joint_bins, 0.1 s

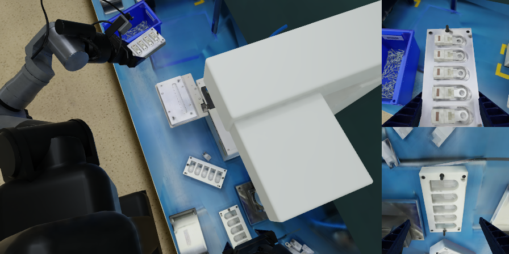R joints -56 -51 49 -101 -76 80 50, 358 -108 78, -1 21 -98, -100 -8 -1, 96. L joints 41 35 60 -128 66 67 87, 200 579 196, 64 29 -71, 41 -91 0, 70. Camera 224 18 968, 9 30 -95, 96 -29 0

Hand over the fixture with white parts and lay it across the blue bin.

128 128 128 128 128 128 128 235 120 134 119 127 99 137 92 73
